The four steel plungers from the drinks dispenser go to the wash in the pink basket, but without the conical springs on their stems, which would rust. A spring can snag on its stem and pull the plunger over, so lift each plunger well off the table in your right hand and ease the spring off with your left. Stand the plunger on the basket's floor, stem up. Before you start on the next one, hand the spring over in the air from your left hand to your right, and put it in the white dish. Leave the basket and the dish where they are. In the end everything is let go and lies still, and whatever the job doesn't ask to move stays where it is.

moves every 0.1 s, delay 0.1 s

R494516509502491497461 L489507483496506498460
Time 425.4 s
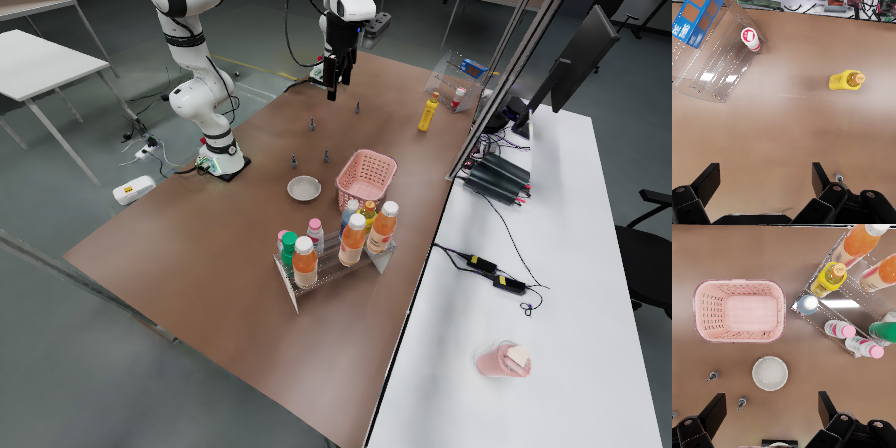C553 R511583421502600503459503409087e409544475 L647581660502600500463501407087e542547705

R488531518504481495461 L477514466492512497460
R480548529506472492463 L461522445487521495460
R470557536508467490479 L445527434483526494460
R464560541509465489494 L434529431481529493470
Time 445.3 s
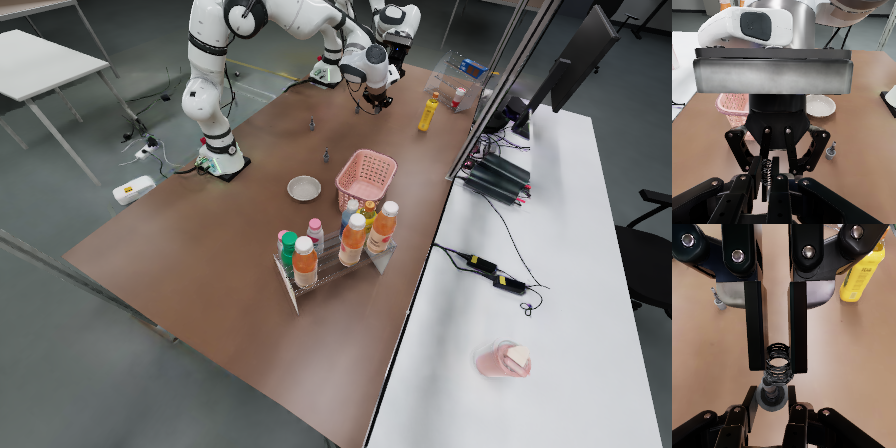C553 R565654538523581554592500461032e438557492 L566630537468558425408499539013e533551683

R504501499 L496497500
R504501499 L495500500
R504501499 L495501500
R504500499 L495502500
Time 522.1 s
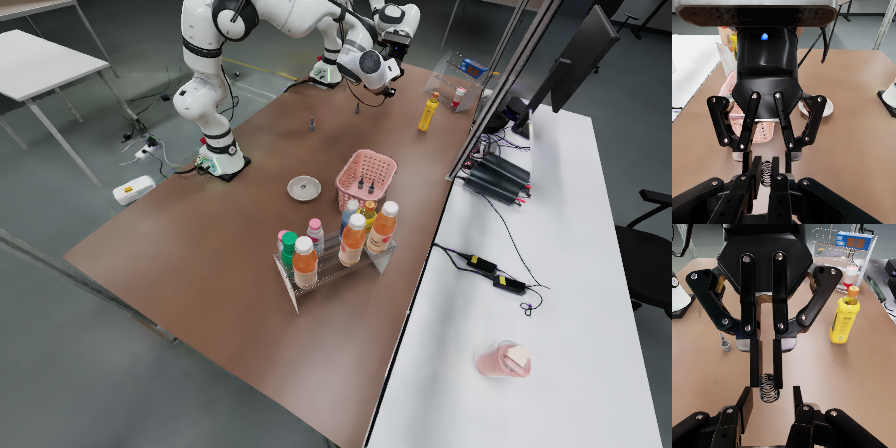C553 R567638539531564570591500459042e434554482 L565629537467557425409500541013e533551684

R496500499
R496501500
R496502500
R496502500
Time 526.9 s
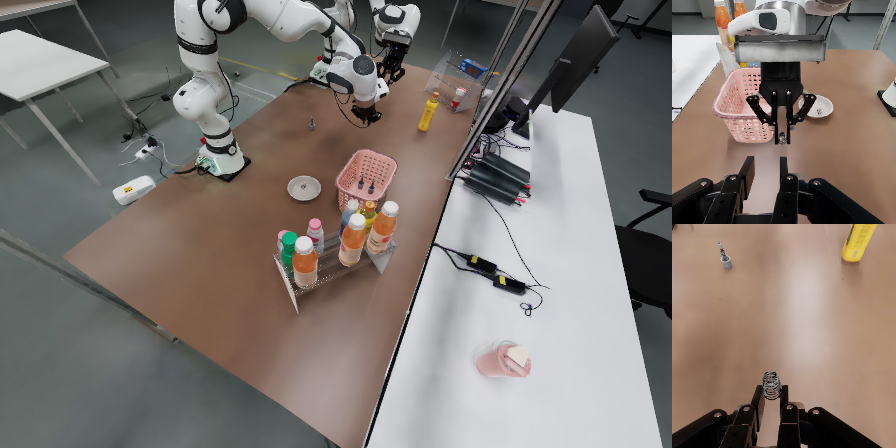C553 R545661508516590540592500462019e426550481 L565629537467557425409500541028e533551684

R418532433467502514490
R420533433474502511490
R421534434481502508490
R421534432486502506490
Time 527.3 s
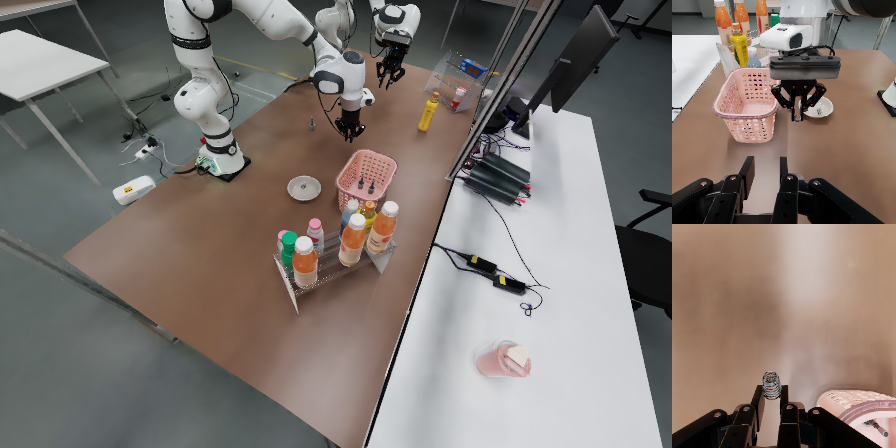C553 R528670491505599514592500462019e419547483 L565629537467557425409500541028e533551684

R420534430488502505490
R420532431489502504490
R420531432489501504490
R426534440489500504490
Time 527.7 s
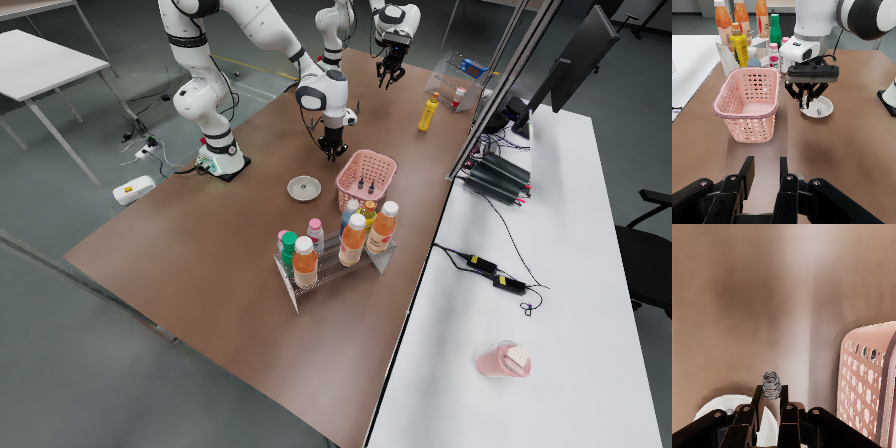C553 R509682470500600501592501460019e415545481 L565629537467557425409500541028e533551684

R432538447490500504490
R447543463491501503490
R460548475492501503490
R474548488494502503490
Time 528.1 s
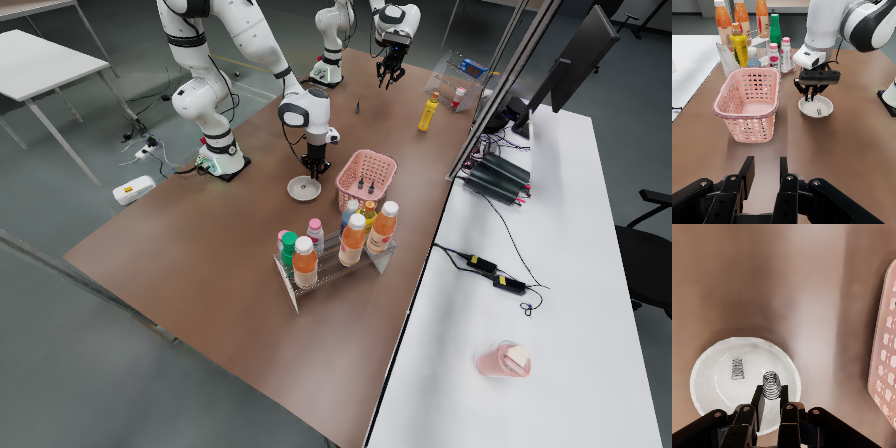C553 R492695452496599488592499461019e415546478 L565629537467557425409500541028e533551684

R484548495496502503490
R490539499498502502490
R494530499498502502490
R496517499
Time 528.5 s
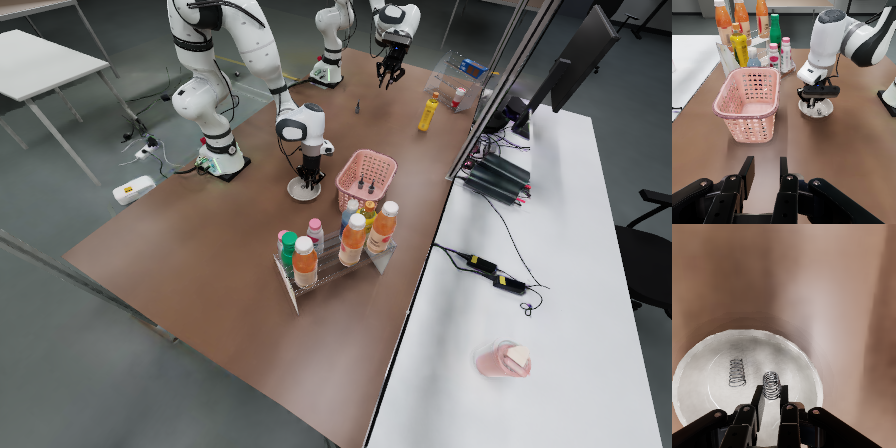C553 R488708451494599486592500461019e423549474 L565629537467557425409500541028e533551684

R497507498
R497501498
R496498498
R495498498
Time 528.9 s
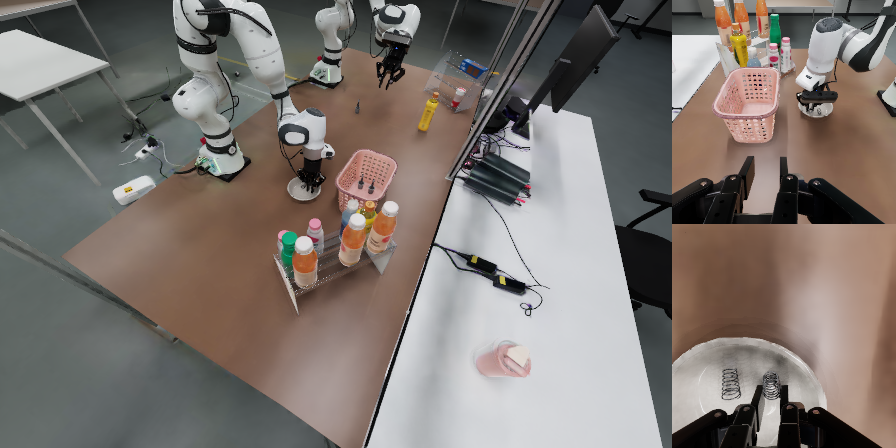C553 R489710451493599485592500461019e427551473 L565629537467557425409500541028e533551684

R494499498
R495499500
R495499501
R495499502
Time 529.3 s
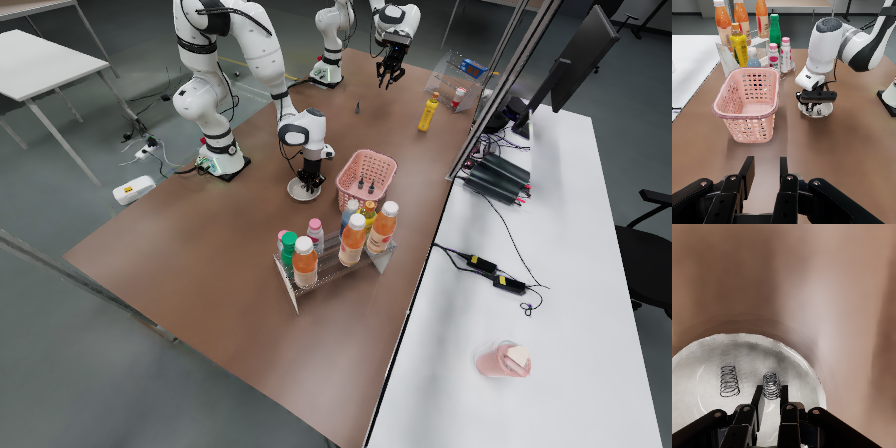C553 R489710451493599484591500460019e427551474 L565629537467557425409500541028e533551684

R495499502
R496498501
R498497500
R499497500
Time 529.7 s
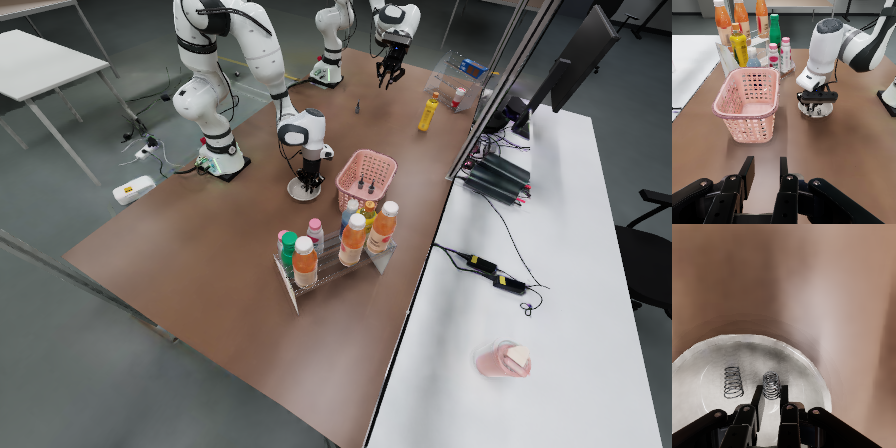C553 R488711451493598484591500460019e427551474 L565629537467557425409500541028e533551684

R500497499
R499497500
R499498500
hold
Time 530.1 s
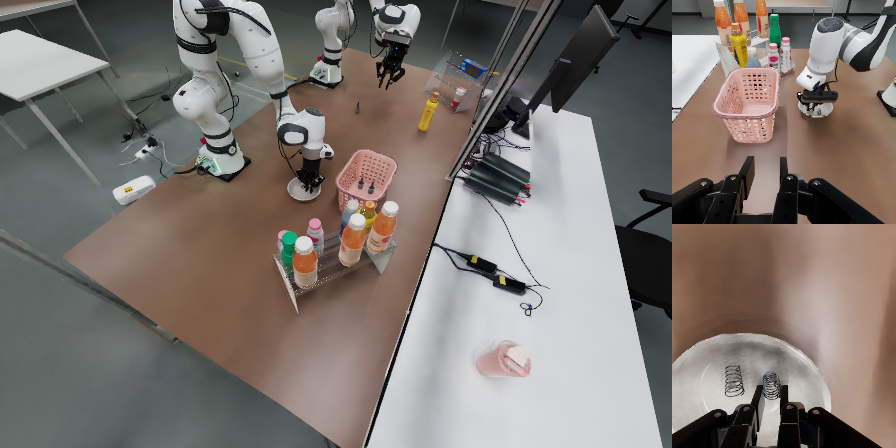C553 R488710451493599484591500460019e426551474 L565629537467557425409500541028e533551684

hold
hold
hold
hold
R500501499500499500514 L505500512
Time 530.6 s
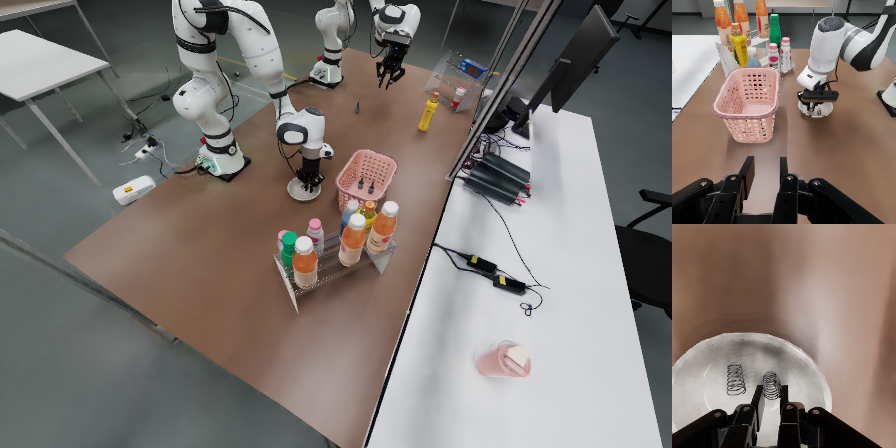C553 R487710451493599484591500460019e426550474 L565629537467557425409500541028e533551684

R500501499500499500508 L511499525500499501500
R500501499500499500508 L515499534
L517499543501500502500
R501484500503497500500 L513497544
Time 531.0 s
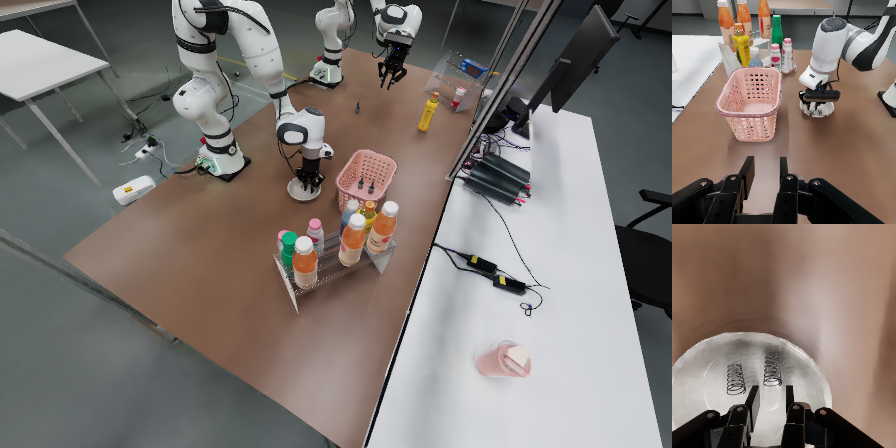C553 R487710451493598484592500460027e425550474 L569630540466557425409499541028e533551685

R501468500506494500500 L508495541
R501444511511489500500 L501494533
R501425523515485500500 L496495525
R500431548517482499500 L494497520
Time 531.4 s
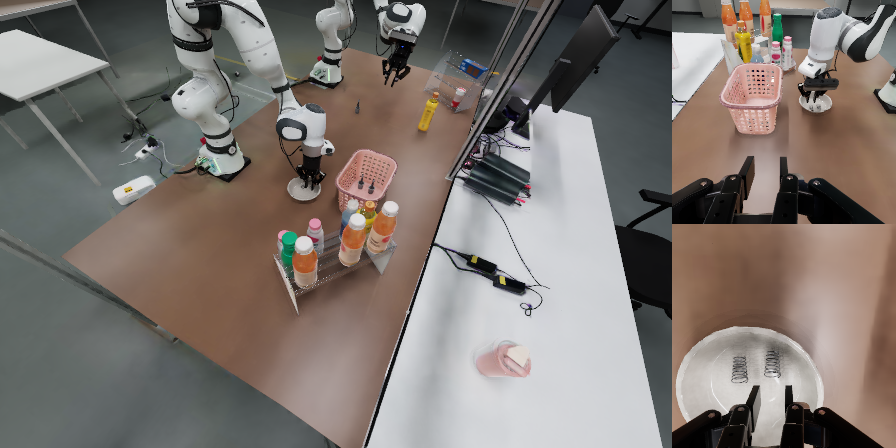C553 R488702452493599491594504466027e420548476 L572629545465557425409498541028e534550687

R500445570518482499500 L494498518
R501467586517482499500 L495498517
R502484595517483500500 L495498517
R505494597517483500500 L496497516
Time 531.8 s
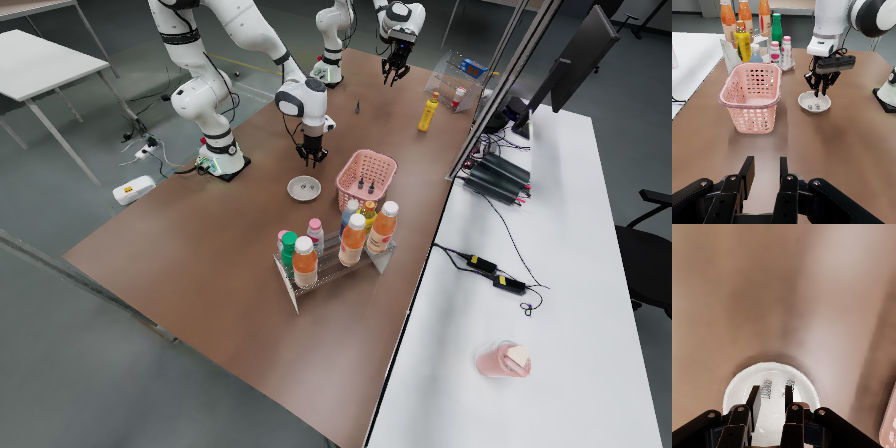C553 R489685474493599508599508487027e404542484 L571629547465557425409498541028e532549689

R506496597517484500500 L497498513
R508495595517484500500 L498500509
R511493595518484500500 L499501504
R514491596519484500500 L500502499
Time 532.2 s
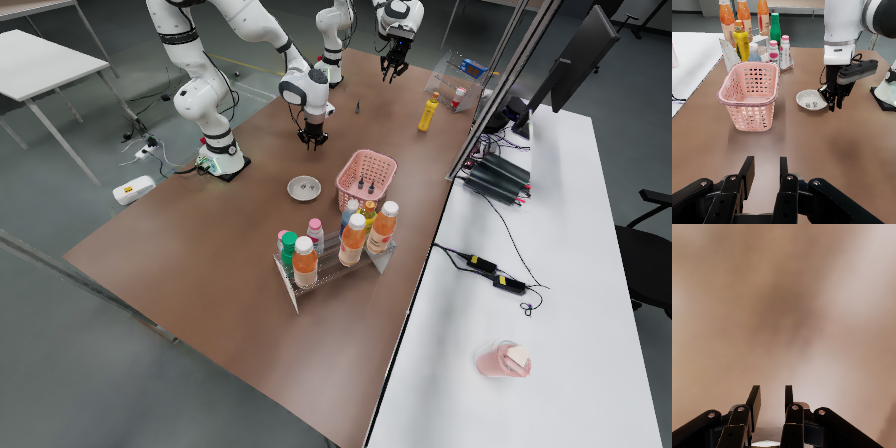C553 R488684501490597521599509505027e403542489 L570628551466557425409498541028e531547692

R516492598519484500500 L501502496
R517494598519484501500 L502501495
R517496598519485502500 L502501495
R517499593519486502500 L502501495
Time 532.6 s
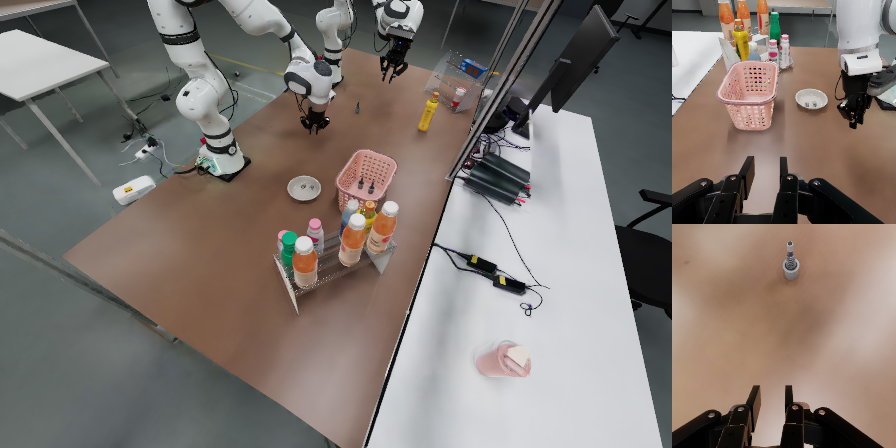C553 R489680528486593533597507523027e407543491 L570628551466557426409498541028e530547692

R517501588519486502500 L502501495
R514506578518488502500 L502501495
R512510570517489502500 L502501495
R509516559515491502500 L502501495
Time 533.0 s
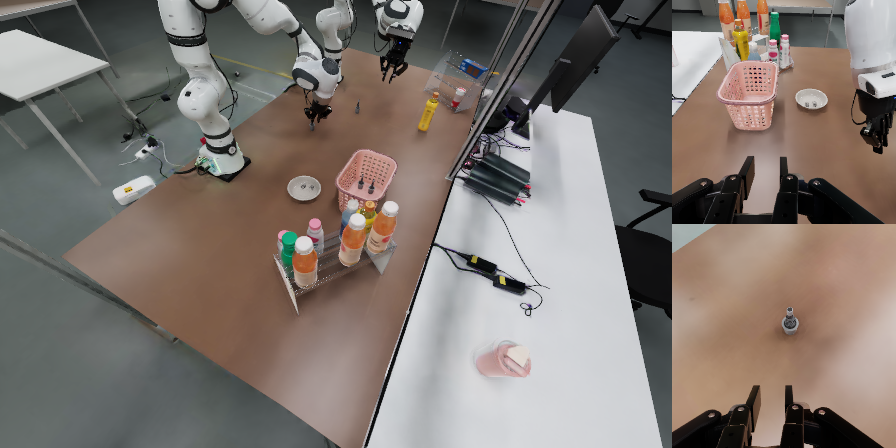C553 R490681549480588542593503537027e415545492 L570628551466557426409498541028e530547692

R507519550513493502500 L502501495
R506519539511495502500 L501501496
R507518532510497501500 L501501497
R509512524508499500500
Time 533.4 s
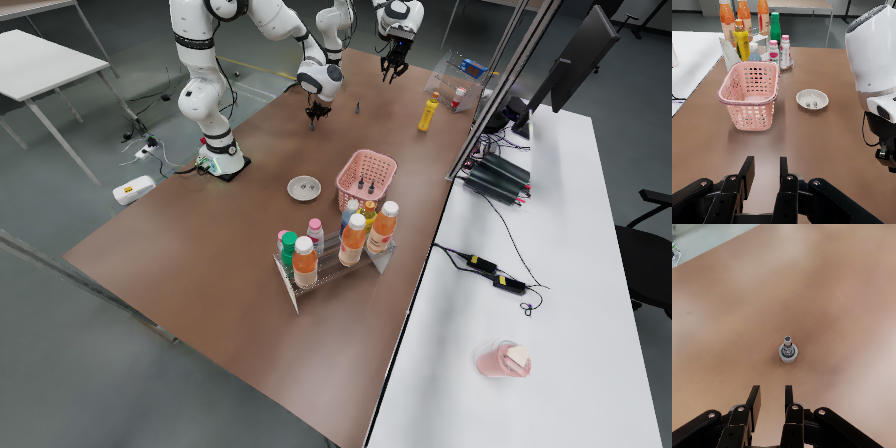C553 R488686558474584547590502545027e423548493 L571629550466557425409498541028e531547691

R510507519506500500500
R511503517505501500500
R511501516505501499500 L499499501
R510500515505501499500
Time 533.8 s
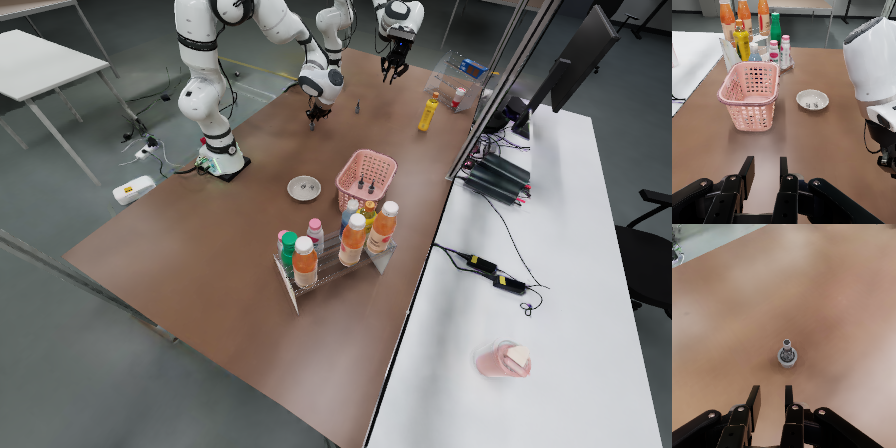C553 R488687559474584548589502546027e426550493 L571629550465557425409498541028e531547691

R509501515505501500500
R508502513504502500500
R507503509
R504503504
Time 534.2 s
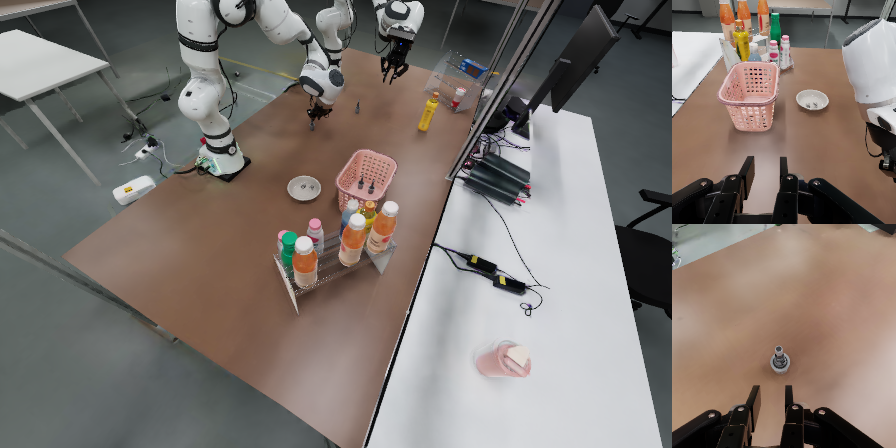C553 R490687562474582551589500545027e427550493 L571629550465557425409498541028e531547691

R502501501
hold
R499498498
R499497498
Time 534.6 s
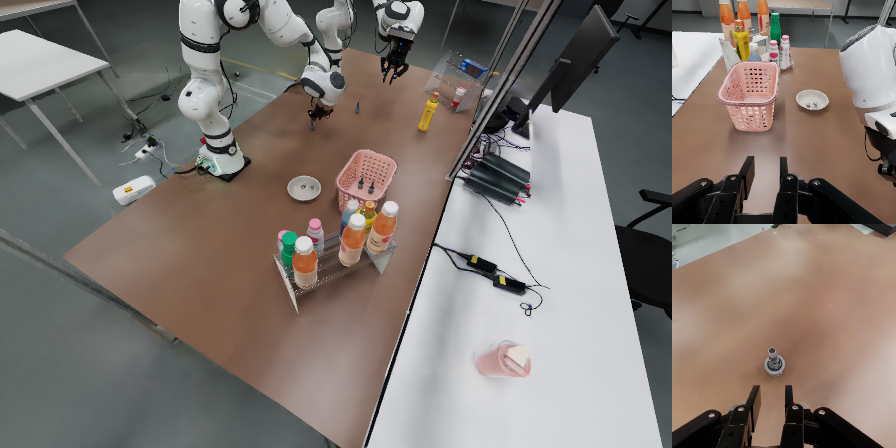C553 R491688563475581552590500544027e429551493 L571629550465557425409498541028e531547691

R499498498
R499498498
R499498498
R498498498
R498498498
R498498498
R498498498
R498498498
R497499498
R497500498
R496501499
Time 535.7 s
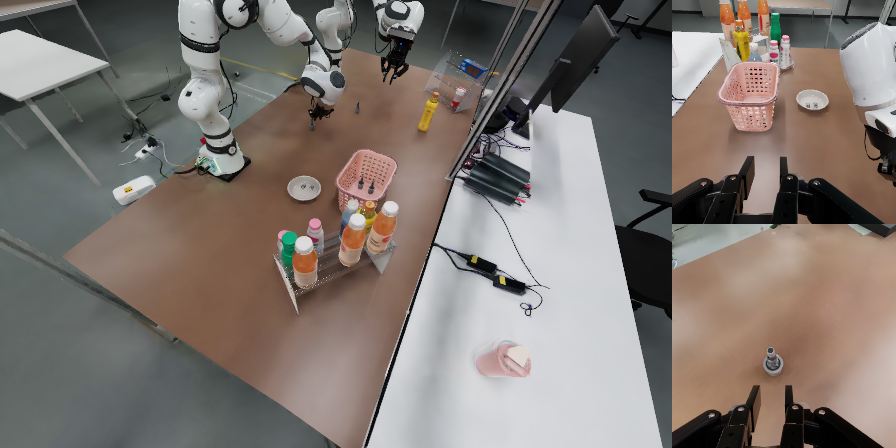C553 R492687563475582552590499544027e429551493 L571629550465557425409498541028e531547691

R497501499
hold
L499501501
L499501501
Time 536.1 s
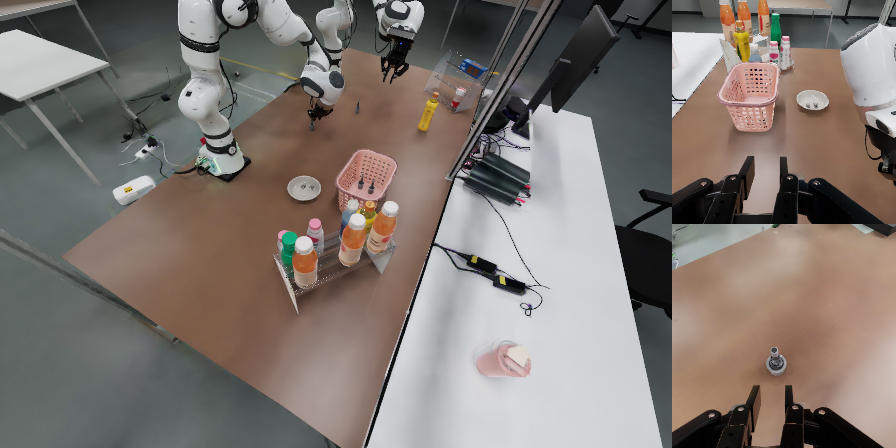C553 R491688563475582552590500544027e428551493 L571628550466557425409498541028e531547691

L499501501
R498509506500500500522 L499501501
R495518512500500500522 L499501501
R492528519500500500521 L499501501
R491536523500499500509 L499501502
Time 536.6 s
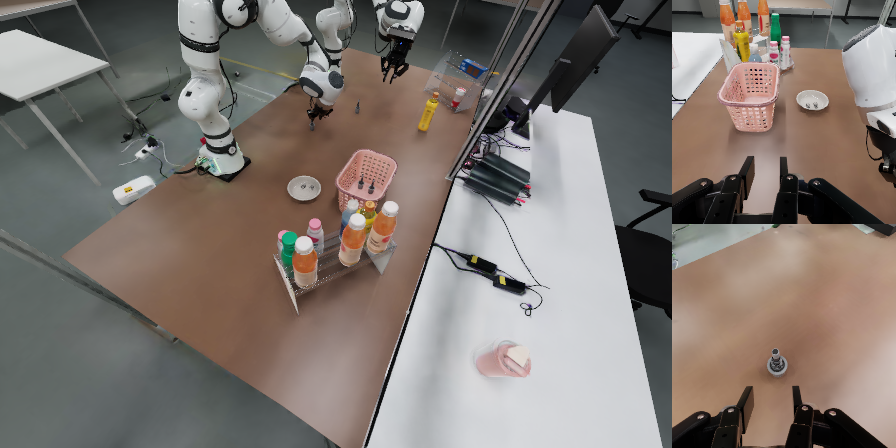C553 R489689564475582552590500544049e429552493 L571628550466557425409498541028e531547691

R492542526 L499501502
R493544527
R495541525
R497537524
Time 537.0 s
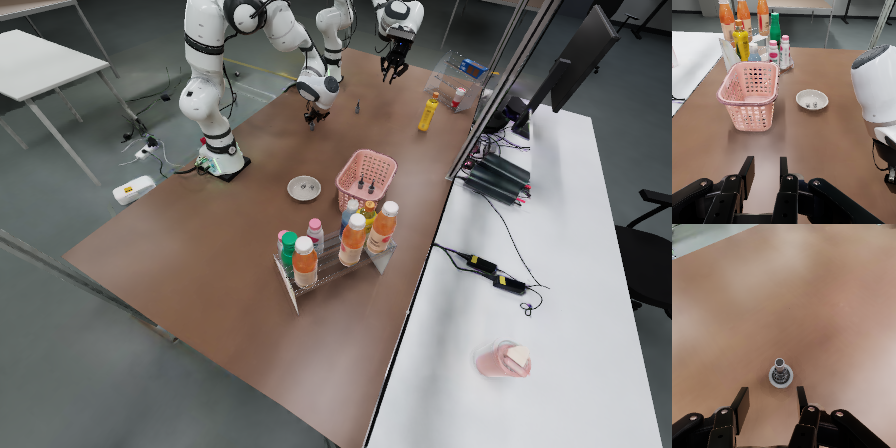C553 R485699569475582551589500545049e434555495 L570629550465557426409498541028e531547691

R501529522
R504523520
R506517516
R507512512
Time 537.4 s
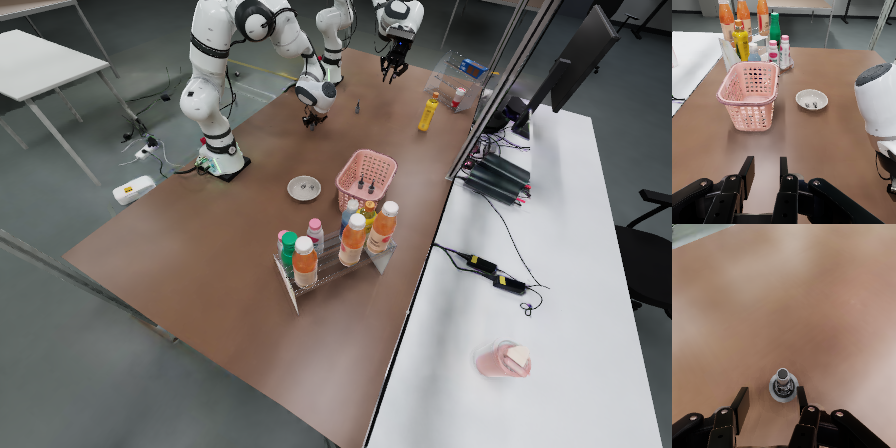C553 R483704572474582551589500545049e439558496 L570628550465557426409498541028e531547691

R507510510
R507508509
R506508509
R506509509
